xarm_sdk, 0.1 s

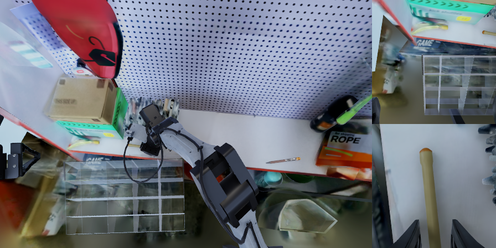R 397 114 15, 11 49 -86, 96 -28 -3, 30. L 266 358 297, 45 -1 -89, 0 -100 1, 98. Camera 108 -30 706, 48 -2 -88, -5 -100 0
right.set_servo_cartesian([396.6, 113.6, 14.6, -177.8, -30.4, 72.5])
right.set_gripper_position(257)
left.set_servo_cartesian([266.0, 358.3, 297.2, 179.1, -26.5, 0.6])
left.set_gripper_position(850)

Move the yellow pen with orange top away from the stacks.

right.set_servo_cartesian([396.9, 118.5, 10.2, -177.9, -30.1, 72.1])
right.set_gripper_position(260)
left.set_servo_cartesian([266.0, 358.1, 297.3, 179.1, -26.6, 0.6])
